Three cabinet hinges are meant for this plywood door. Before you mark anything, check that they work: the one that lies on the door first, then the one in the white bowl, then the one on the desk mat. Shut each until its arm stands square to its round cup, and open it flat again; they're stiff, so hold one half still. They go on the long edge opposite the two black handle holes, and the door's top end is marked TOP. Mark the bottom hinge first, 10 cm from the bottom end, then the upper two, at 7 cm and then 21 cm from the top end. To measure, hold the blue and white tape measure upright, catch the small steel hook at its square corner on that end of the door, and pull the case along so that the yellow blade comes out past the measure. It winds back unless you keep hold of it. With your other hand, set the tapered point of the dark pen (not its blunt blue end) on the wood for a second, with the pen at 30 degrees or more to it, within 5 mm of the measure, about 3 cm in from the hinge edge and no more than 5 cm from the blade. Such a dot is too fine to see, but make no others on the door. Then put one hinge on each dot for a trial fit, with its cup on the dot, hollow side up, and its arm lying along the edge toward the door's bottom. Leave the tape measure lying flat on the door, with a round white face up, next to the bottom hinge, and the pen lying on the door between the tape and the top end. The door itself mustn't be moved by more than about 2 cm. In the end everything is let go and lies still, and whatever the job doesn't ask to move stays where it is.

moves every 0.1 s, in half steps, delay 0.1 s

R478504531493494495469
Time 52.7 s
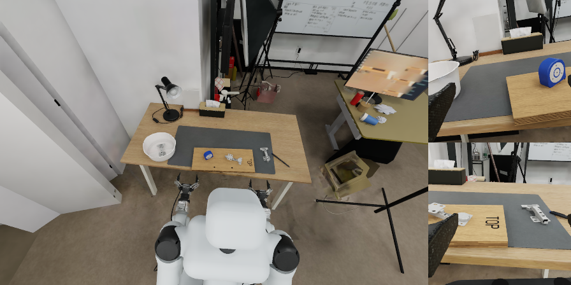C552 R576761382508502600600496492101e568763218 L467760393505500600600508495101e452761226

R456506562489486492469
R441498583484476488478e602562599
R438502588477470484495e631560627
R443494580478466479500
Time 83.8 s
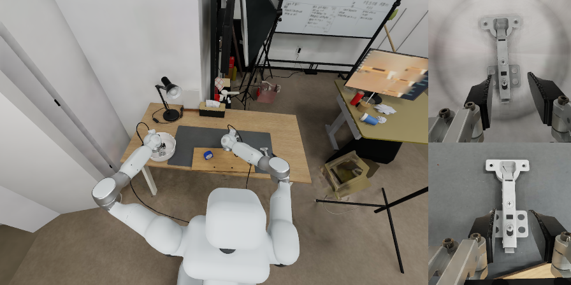C552 R546780474523576561595497469034e587703359 L410775447487590542596501528034e386697328

L491502499
hold
hold
hold
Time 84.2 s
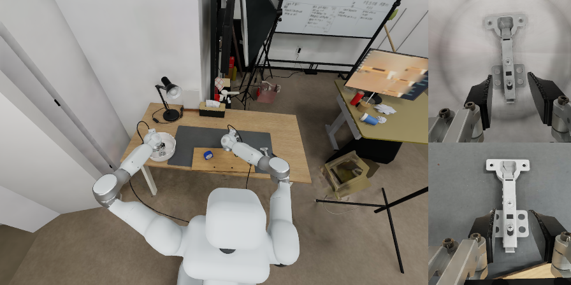C552 R546780474523576561595497469034e587704359 L409775447485590541596503528034e387694330

hold
L498524506503500500500
L498548510507500500500
L498570506504500501500
L499574504504502501500
L498556506
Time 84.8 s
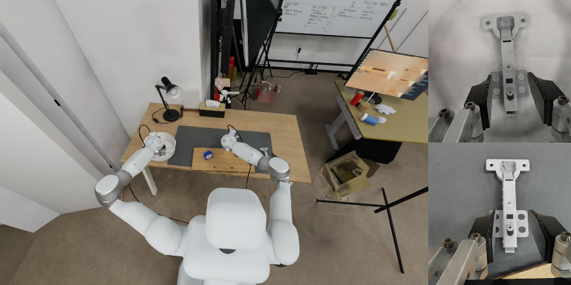C552 R546780474523576561595497469034e587704359 L409785451485587546596501528034e388696331

L497540500e506496512
L499518504500500500466e507486510
L499508502500500500466
L497502500500500500478
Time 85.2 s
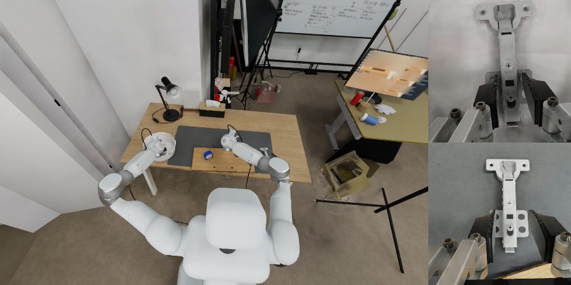C552 R546780474523576561595497469034e588704359 L409790451485588546596501528016e389697332

L500502500500500500486
L500502500500500500486
L500502500500500500486
R484492491508498513492 L503478500
R469482481514498525492 L506456499500504500490
R456478469517496534494 L525424506504514498490
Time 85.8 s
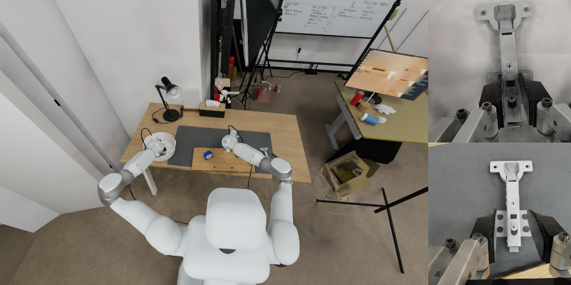C552 R545778473517574565595507468028e593705357 L408788450485588545596502527016e388695331

R439476465523492541500 L546406508508520496490
R440476460523492543500e575546460 L568398511512530494490
R441480458522492542500e564554457 L581400510512536494490
R440478460522494542500 L589412509513540492490
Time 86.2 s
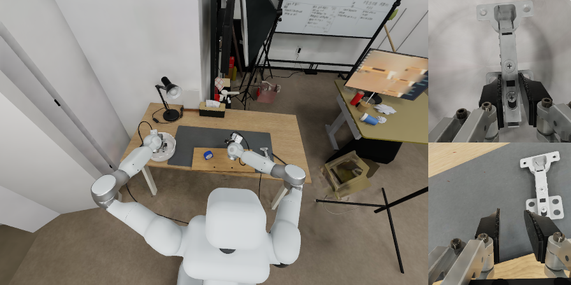C552 R534772467493562578588540476026e608711350 L420770452498586552600497508016e386690328

R443476460522494542500 L590424507515544493490
R443476460522494542500 L591446503513546495490
R447478460522494542500 L593458504512546494490e508470506
R446478459522494542500 L598472503512546494490e514474515
